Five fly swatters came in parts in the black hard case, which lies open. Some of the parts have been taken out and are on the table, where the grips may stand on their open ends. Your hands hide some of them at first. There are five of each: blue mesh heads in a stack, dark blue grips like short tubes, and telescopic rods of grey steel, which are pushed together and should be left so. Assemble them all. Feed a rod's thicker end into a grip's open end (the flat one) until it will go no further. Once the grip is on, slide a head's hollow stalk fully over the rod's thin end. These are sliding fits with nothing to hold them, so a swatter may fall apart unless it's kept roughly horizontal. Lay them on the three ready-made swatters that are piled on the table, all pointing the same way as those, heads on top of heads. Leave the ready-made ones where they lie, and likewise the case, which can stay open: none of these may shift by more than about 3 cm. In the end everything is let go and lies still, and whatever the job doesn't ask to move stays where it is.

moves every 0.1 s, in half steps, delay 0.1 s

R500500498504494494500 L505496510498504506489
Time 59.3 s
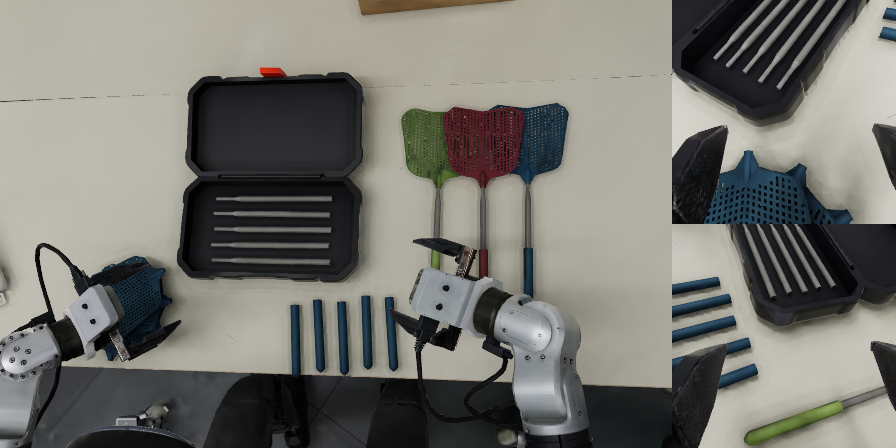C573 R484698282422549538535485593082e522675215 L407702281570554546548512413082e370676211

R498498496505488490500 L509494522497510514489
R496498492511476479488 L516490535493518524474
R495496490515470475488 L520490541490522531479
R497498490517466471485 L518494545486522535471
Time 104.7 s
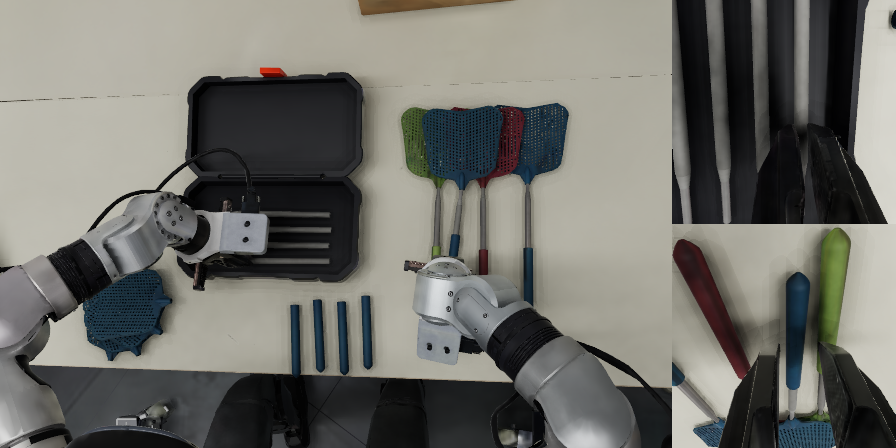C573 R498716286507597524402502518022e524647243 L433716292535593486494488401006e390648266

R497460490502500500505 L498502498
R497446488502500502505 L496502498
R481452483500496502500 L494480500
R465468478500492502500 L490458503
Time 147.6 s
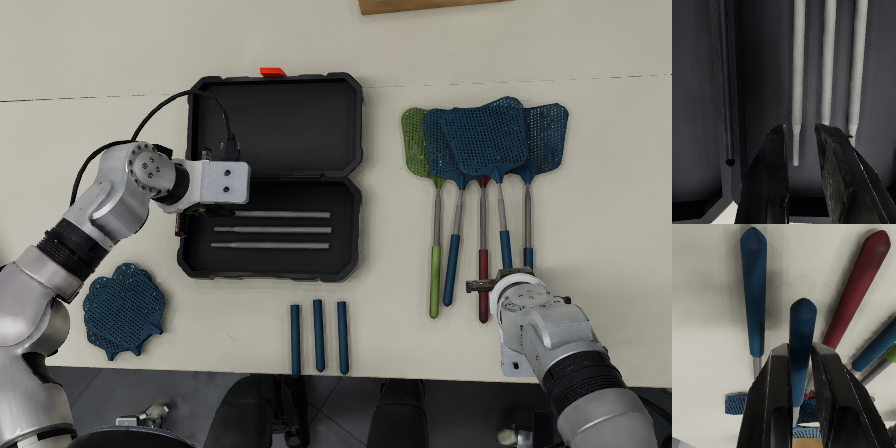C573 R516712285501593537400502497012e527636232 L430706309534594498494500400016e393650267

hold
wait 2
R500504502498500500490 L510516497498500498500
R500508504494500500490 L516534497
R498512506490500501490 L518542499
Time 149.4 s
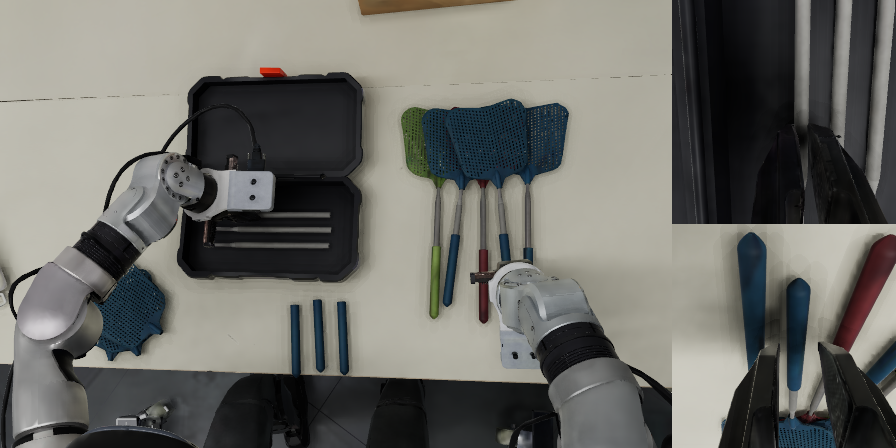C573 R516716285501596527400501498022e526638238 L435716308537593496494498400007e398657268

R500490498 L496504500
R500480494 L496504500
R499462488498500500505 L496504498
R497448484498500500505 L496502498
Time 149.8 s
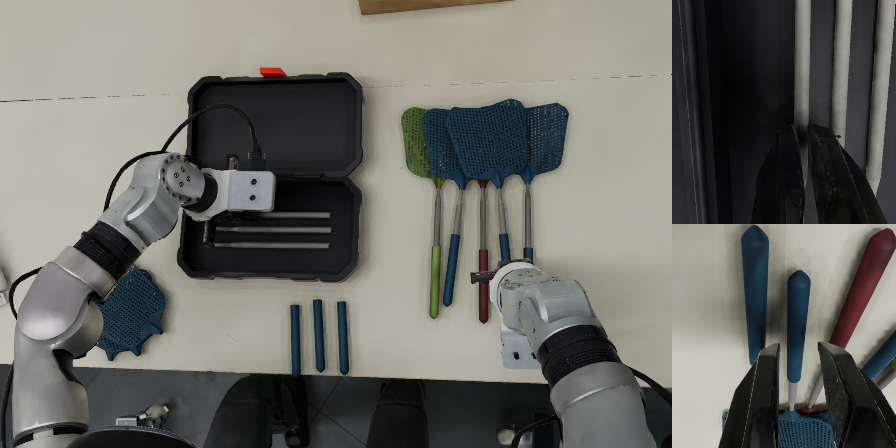C573 R517713285501596528400502497023e526637237 L435716308537593496493498400007e398656268

R475458481 L492478500
R455476478 L486452501
R435486477 L482426503504502500494
R429484480 L490412505510506495494
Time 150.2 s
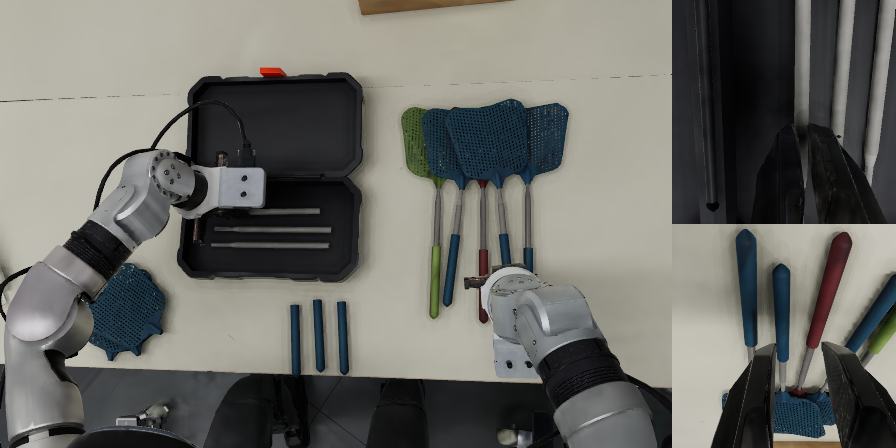C573 R513707282502596528400503497026e526634233 L431713309534594498496499400007e396654267

R427482482 L490412505512506493494
R449488487 L502438502508504494494
R443490485 L498444506516506491494
R435490481498500502500 L489440513524508491494
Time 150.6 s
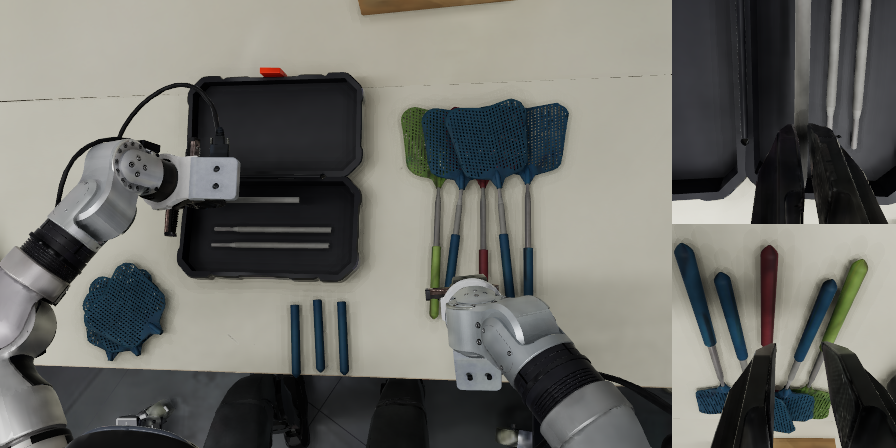C573 R503705280502596528400503497026e526634234 L428701310534594502494505400007e390647265

R423488478 L481434519530508490494
R423490474 L487432521534512490494
R420494470 L485430521536512490494
R424496470 L485430519534512492494
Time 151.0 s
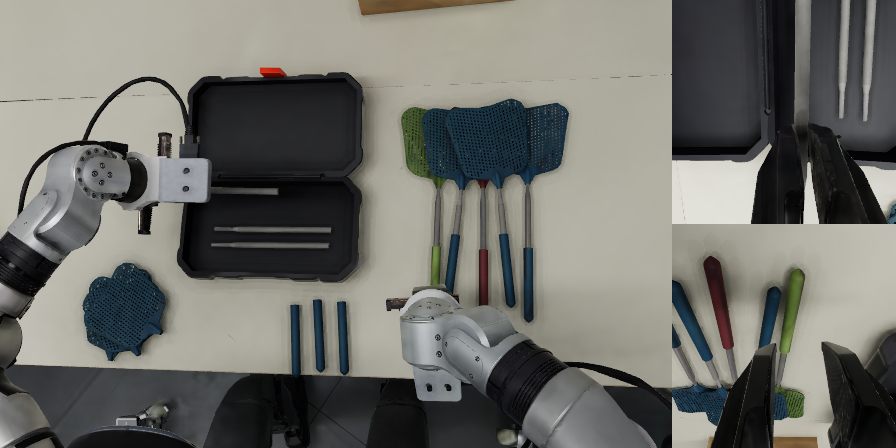C573 R491703277502596528400503497026e525634238 L422693312536592515491519402007e383644261

R426502468496500502500 L491438517530512492494e473496477
R426506464e477538555 L497446516526510493494e479500481
R430508466e473544556 L499452514524508493494
R436504471 L503462510516506493494
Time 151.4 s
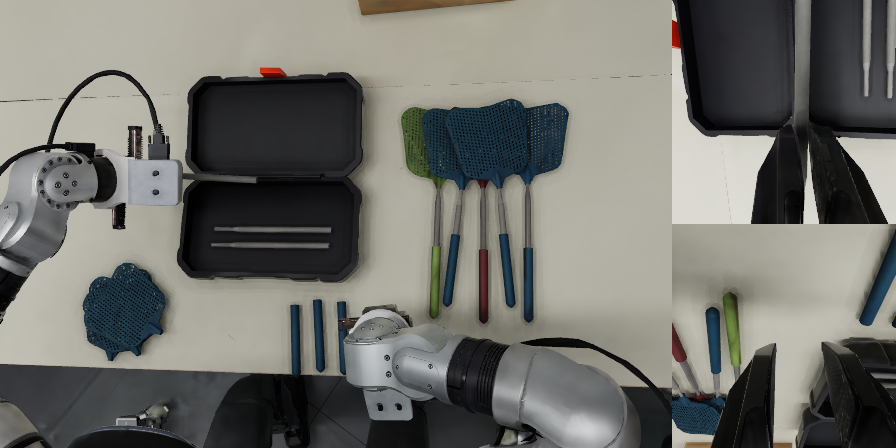C573 R478704271501597526400502495026e521638247 L418686314539588527488534407007e379642257

R445498481 L506476506510506495494
R455504478 L510484501504504496494
R463504482 L510486501504504496494
R471504483 L510486501504502496494
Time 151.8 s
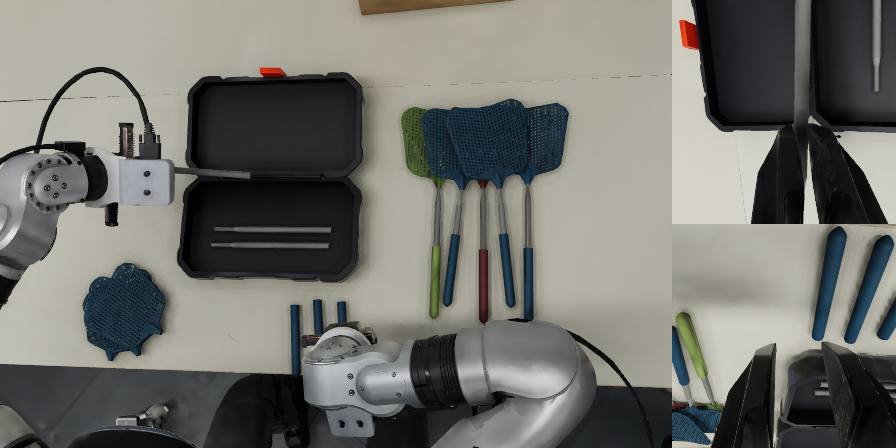C573 R468705267501596526400502496026e515644255 L417684315540587530487538408007e378642256

R481502489 L510486501504502496494
R487506491 L508488502
R491510490 L504492502
R489514489 L502494502
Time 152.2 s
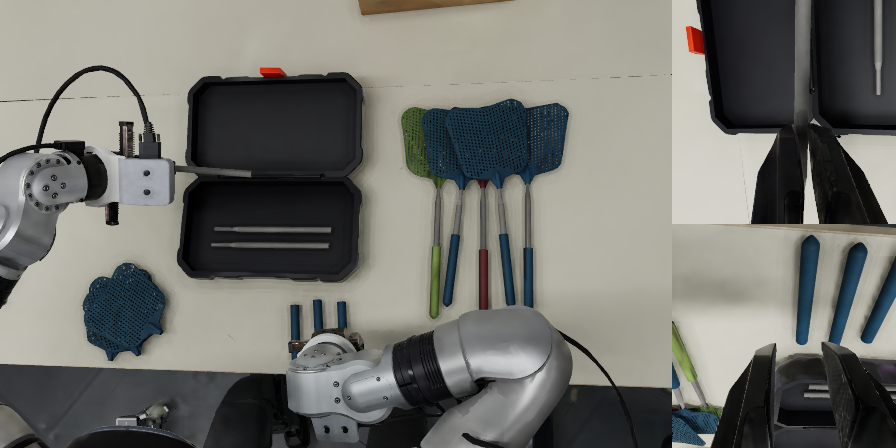C573 R465705266501596527400501497026e511647258 L418682315541586531487539409007e378642256

R492514492
R489516491e481504513
R492514492e483500513
R496508492
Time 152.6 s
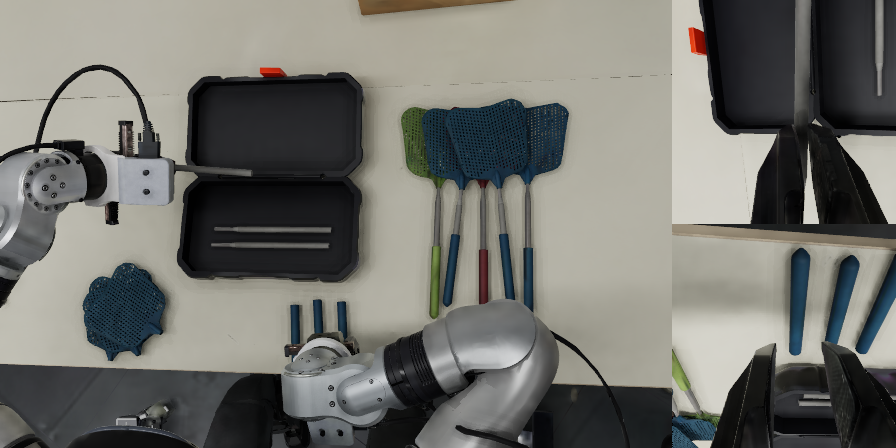C573 R463708265501596527400502497026e509649260 L418682315541586531487539409007e378642256

R500504494
R498500496
R498500496
R498500496
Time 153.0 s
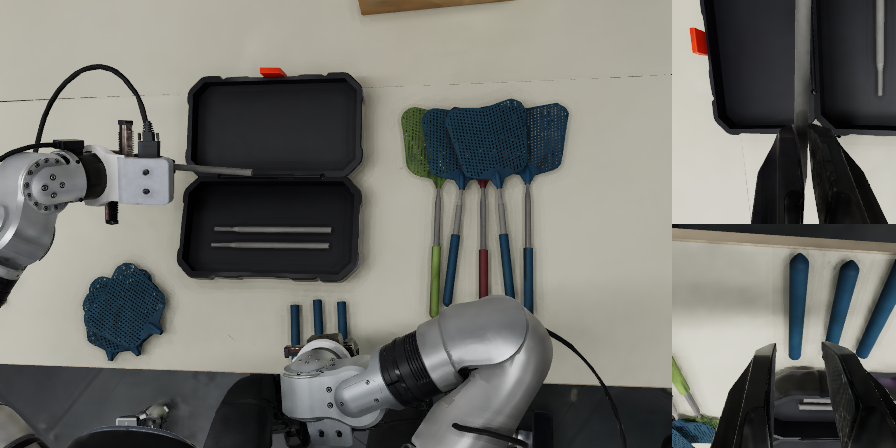C573 R463709264501596527400502498026e508649260 L418682315541586531487539409007e378642256

R498500496
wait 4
R500516500
R500534500
R500544502
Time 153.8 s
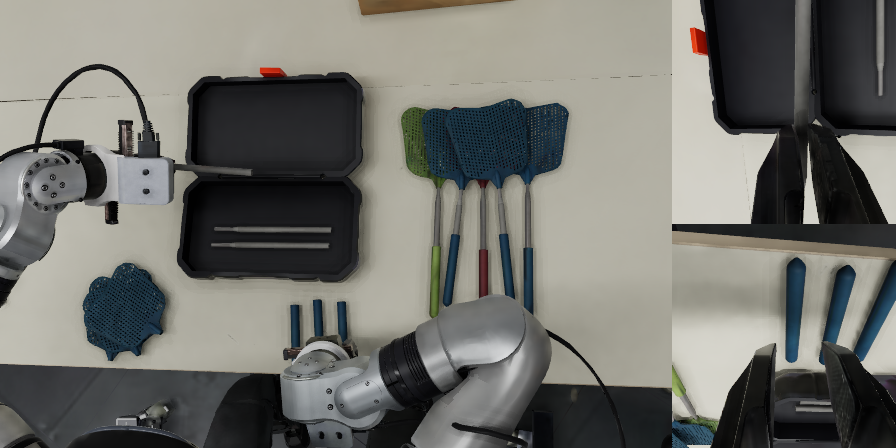C573 R463710264500596526400501496026e508650260 L418682315541586531487539409007e378642256

R502544504500502498500
R502536504
R502530502
R502524502
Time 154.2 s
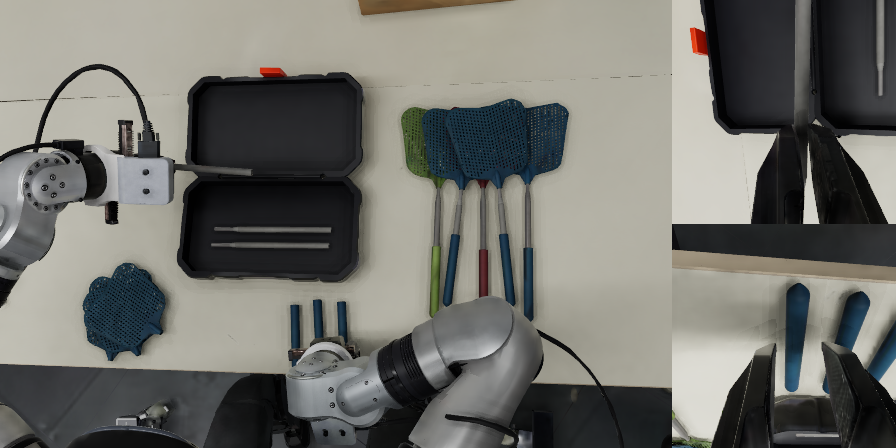C573 R462717264501597526400502496026e506654261 L418682315541586531487539409007e378642256

R502522500
R502514500
R502506500
hold
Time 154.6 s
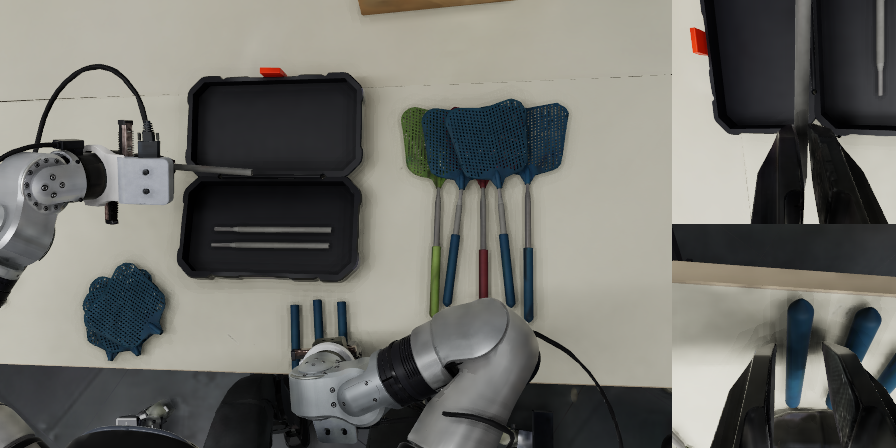C573 R462720264501596526400502496026e506656261 L418682315541586531487539409007e378642256

hold
R502502500498502500474
R502502500498502500474
R504502498498502500487
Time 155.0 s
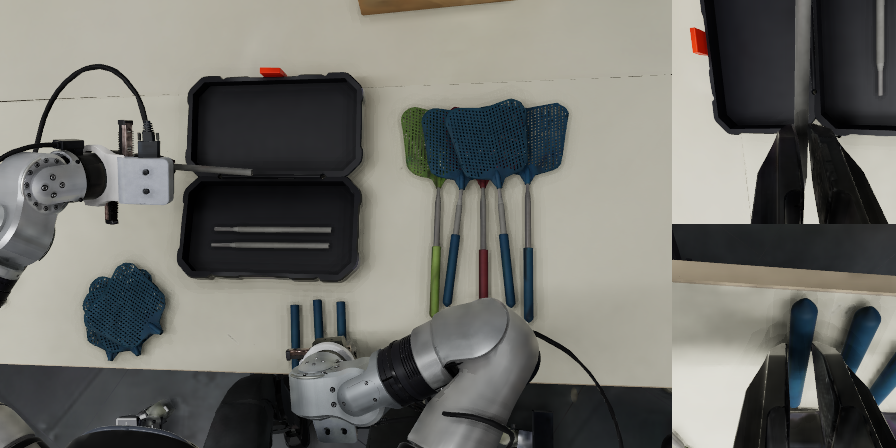C573 R462720264501596526400502496013e506656261 L418682315541586531487539409007e378642256

R504502498498500498489
R502502498500500498489
R502502498498500498489
R500476500 L500500502
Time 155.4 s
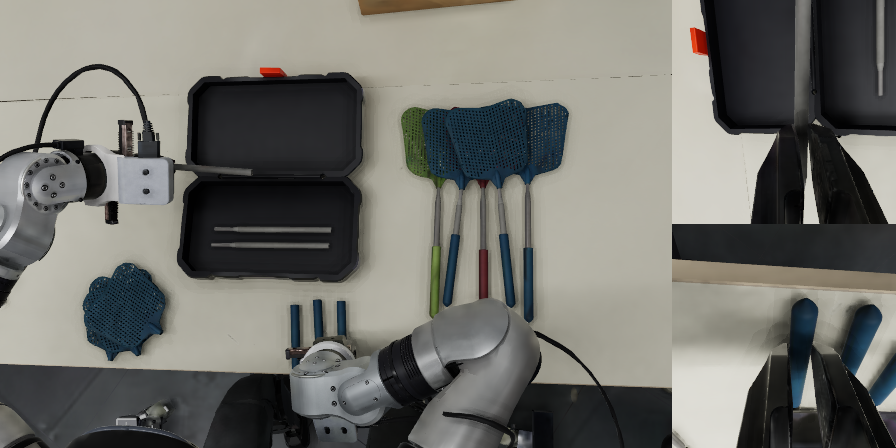C573 R462720264501596526400502497012e506655260 L418682315541586531487539409007e378642256

R500450502 L500498504504502498493
R501426512504496498490 L502498506
R501420518506490496490 L504496506506502498493
R503424520506488494490 L502500506
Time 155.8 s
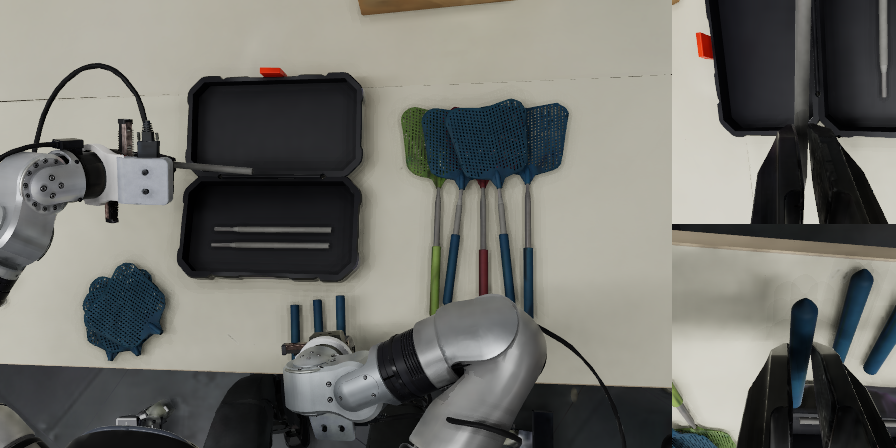C573 R463711266503596527400504496012e507649261 L419681316542585532486541410007e377642256

R506434532509480485490 L504500508506502500493
R510440544513474477490 L505498510508502500493
R515444555517470473490e486430497 L507496514512504499493
R519444559518470471490e487432491 L507498516512502499493
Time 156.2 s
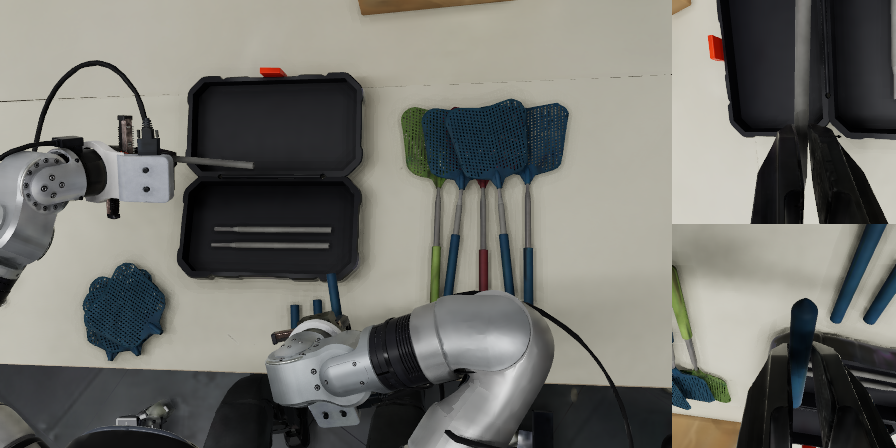C573 R465699272508594534402515484012e507638260 L419680318543583536486545412007e378642256

R521448557517468471490 L509498516512504497493
R519452557517470471490 L509496516512504497493
R517456557518470471490 L507494518514504497493
R513460557518470471490 L507494518514504499493
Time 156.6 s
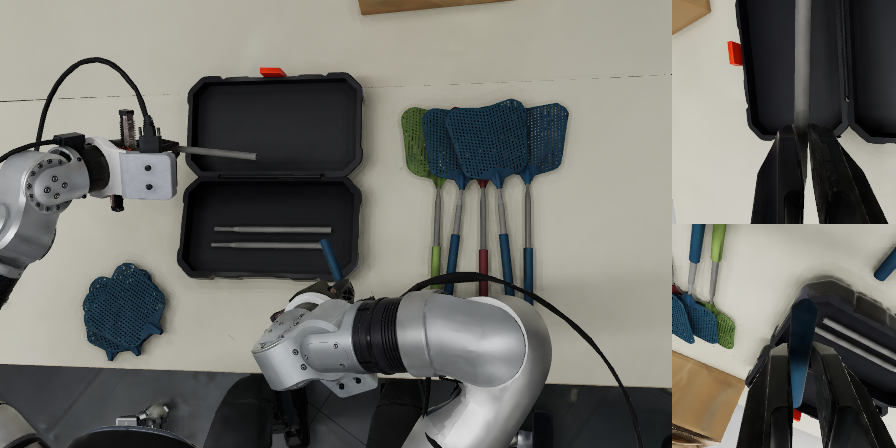C573 R467690282516587546411533468012e505629259 L421679320545579541485552416007e378642257

R511464557520468471490 L509496518514502499493
R509468560520468471490 L509496518514502497493
R507474558522468471490e476478501 L517498511512502497493
R503476558522468471490e476480503 L524498507510504499493
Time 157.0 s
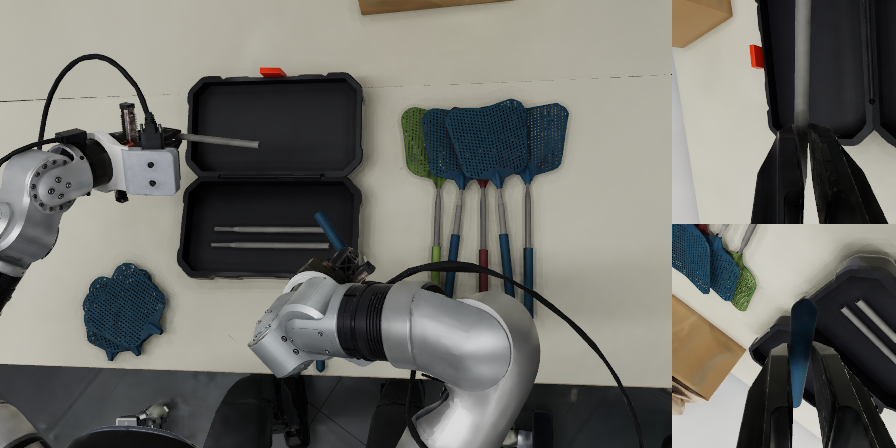C573 R469685290520579558426551456012e502625259 L422677323546575548485560421007e378643257

R503478556524468471490 L528502499506502500493
R505480556523468473490 L530504492
R503476558525468473490 L528504491
R503474558524468471490 L526504491
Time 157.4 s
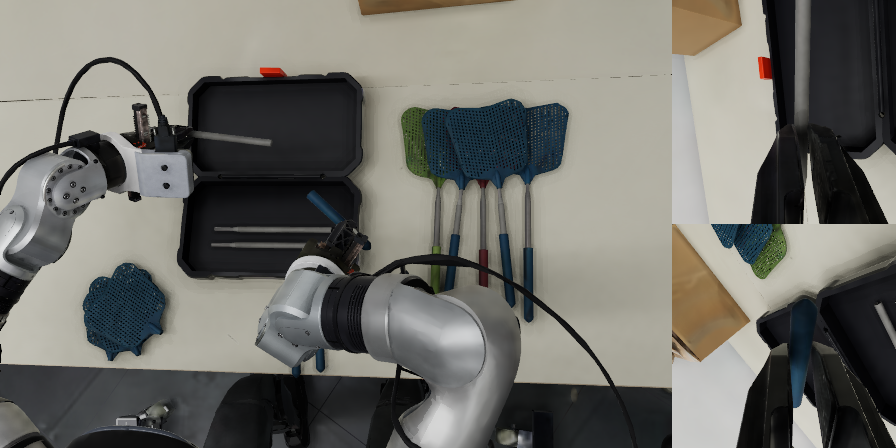C573 R469683298520569570446567449012e499623260 L426677323547573550484563424007e379643258

R501474556525470473490 L520504493
R503476550523474477490 L514504493
R500476542519478481490 L510504493
R500480536517482485490 L510504493
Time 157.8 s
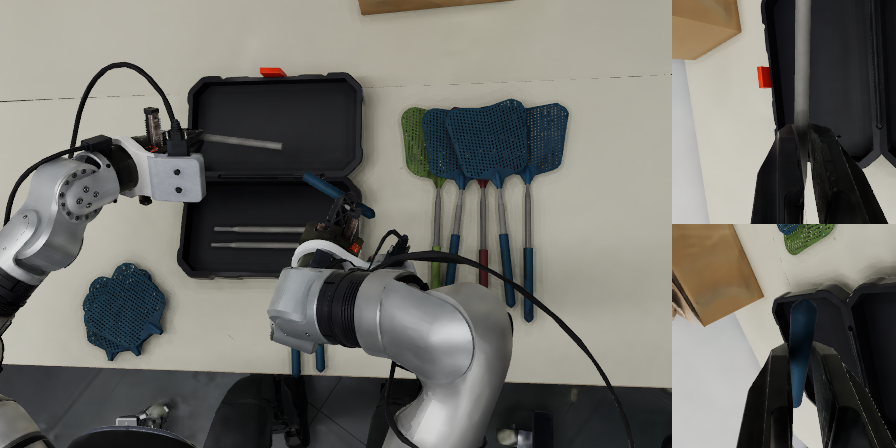C573 R469681305516558580465579449012e497623260 L429677322546573551484563424007e379643258

R500482530515486487490 L510502493
R497482528513488489490 L510502495
R499488520510492493490 L512502493
R499488516508496498490 L512504493
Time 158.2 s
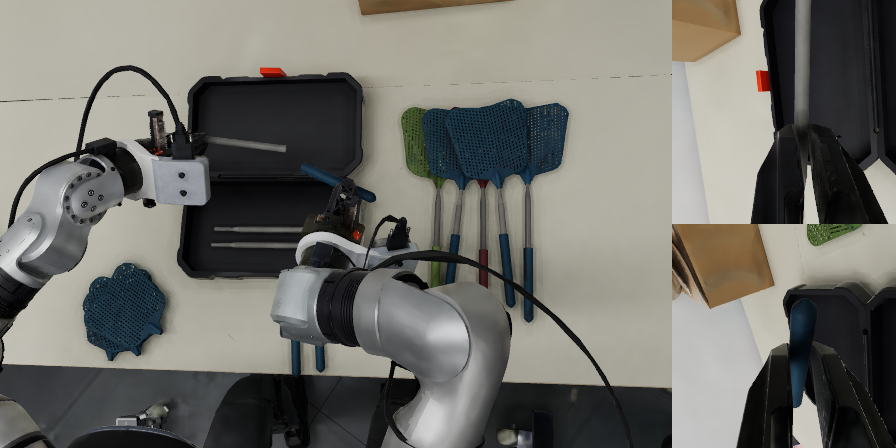C573 R469680308513553584476584451012e497623261 L430677322546573551484563424007e379643258

R499490512 L514504491
R498490508 L514504491
R498490508 L510502493
R500490508 L506502496
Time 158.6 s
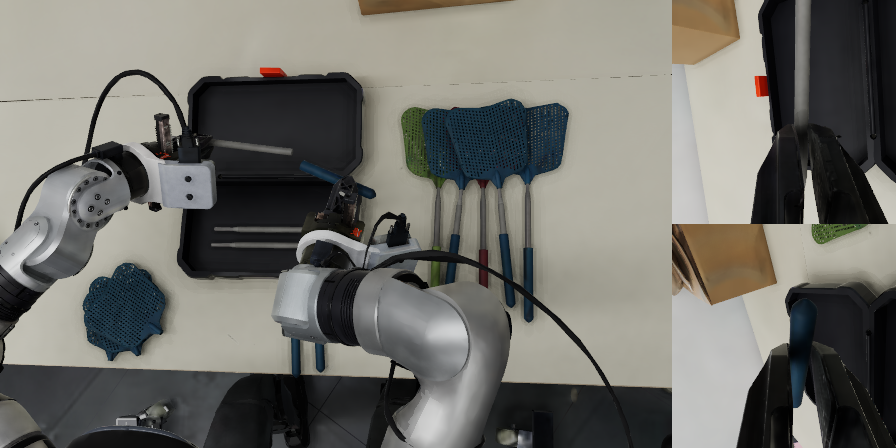C573 R469680308513552585477584452012e497624261 L432678320546573551484563424007e380643258

R500490508 L504502498
R500492506 L502502500
R498494504 L502502500
R498496502 L502502500
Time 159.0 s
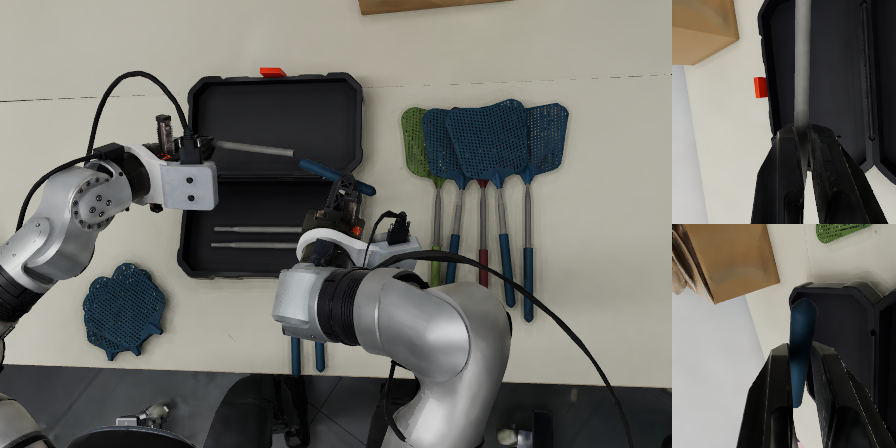C573 R469679309513551585477585453012e497624261 L432678320546573550484563424007e380643258

L504502498
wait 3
L502500498
L504502494
L506502494
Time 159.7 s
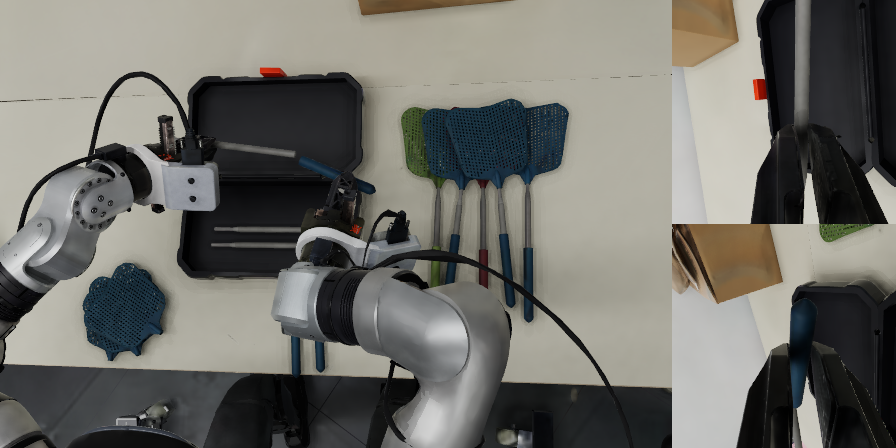C573 R469678309513550586477585454012e497623261 L433678320547573550484563424007e380643259

L506502494
L502502496
L504500496
hold
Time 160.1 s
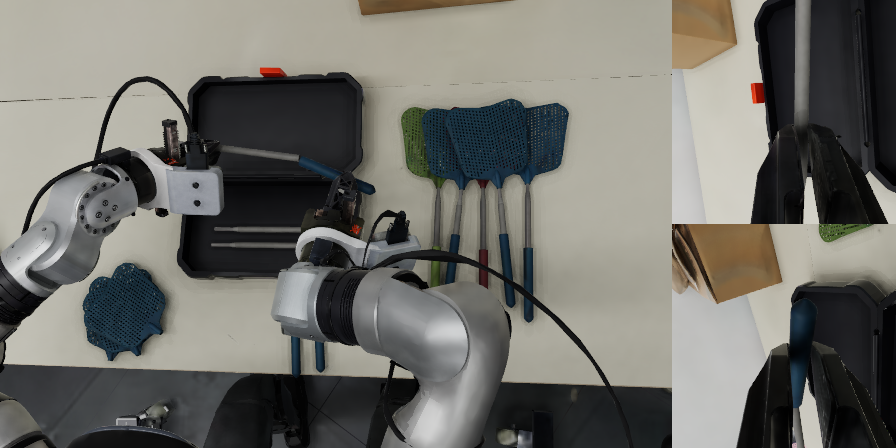C573 R469678309513550586477585453012e497623261 L434678319547573550484563424007e380643259

hold
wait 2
L500500500
L502502498
L502502496
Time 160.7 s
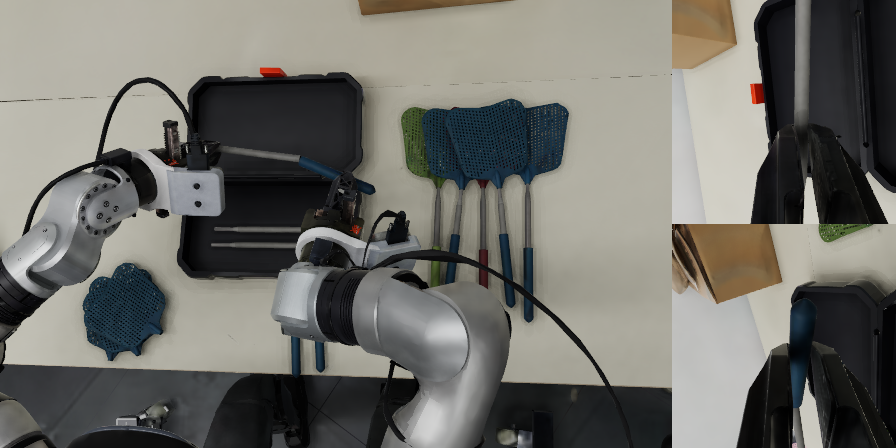C573 R469678309513550586477585453012e497623261 L434678319547573550484563424007e380643259

L504502496
L504502496
L502500496
L504500494
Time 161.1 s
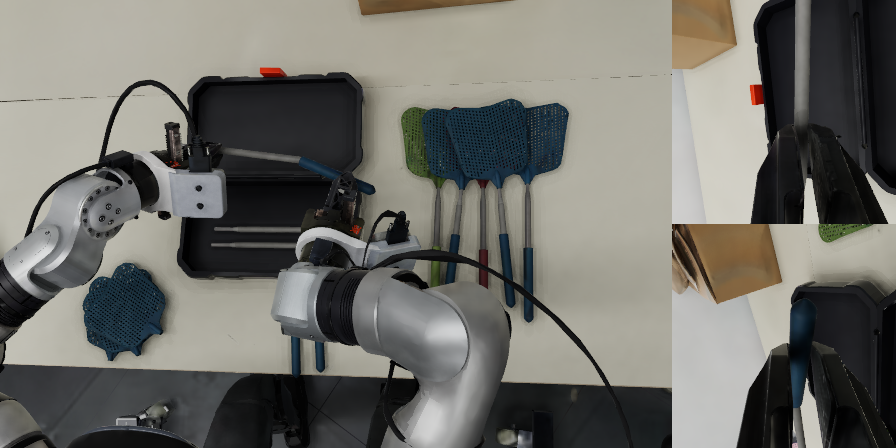C573 R469679309513550585477585453012e497623261 L434678318546573551484563424007e380643259

L504500494
L506500494
L504500496
L506500502500506500493
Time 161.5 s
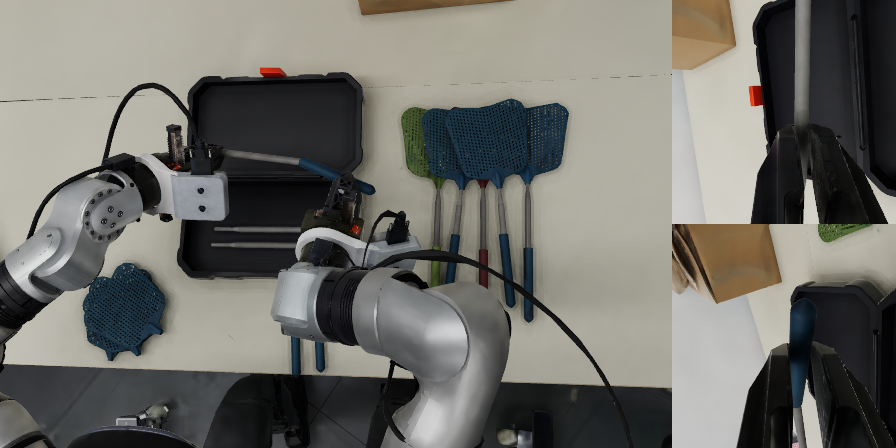C573 R469679309513550585477585453012e497623261 L435678318546573551484563424007e380643259

L508500506500512500493
L513500509500520500493
L513500513500524500494
L513500513500526500494
